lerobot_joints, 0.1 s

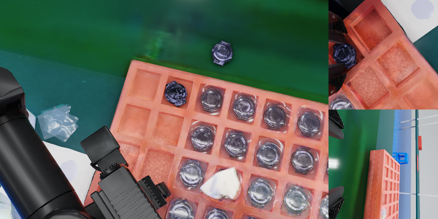R joints 1 -15 -32 -147 -15 71 35, 477 -324 156, 92 28 -29, 28 -96 -3, 82. L joints -87 30 -105 -160 163 -89 85, 202 58 35, -1 -3 -100, 74 -67 1, 37. Camera 205 19 813, 24 6 -97, 23 -97 0
{"right_j1.pos": 1.4, "right_j2.pos": -14.7, "right_j3.pos": -31.8, "right_j4.pos": -147.0, "right_j5.pos": -15.4, "right_j6.pos": 71.4, "right_j7.pos": 35.2, "right_grip.pos": 100, "left_j1.pos": -86.7, "left_j2.pos": 29.9, "left_j3.pos": -104.8, "left_j4.pos": -159.9, "left_j5.pos": 163.4, "left_j6.pos": -89.1, "left_j7.pos": 85.1, "left_grip.pos": 45}

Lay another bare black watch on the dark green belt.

{"right_j1.pos": 1.4, "right_j2.pos": -14.7, "right_j3.pos": -31.8, "right_j4.pos": -147.0, "right_j5.pos": -15.4, "right_j6.pos": 71.4, "right_j7.pos": 35.2, "right_grip.pos": 100, "left_j1.pos": -86.9, "left_j2.pos": 30.6, "left_j3.pos": -104.4, "left_j4.pos": -159.9, "left_j5.pos": 163.6, "left_j6.pos": -87.6, "left_j7.pos": 85.6, "left_grip.pos": 62}
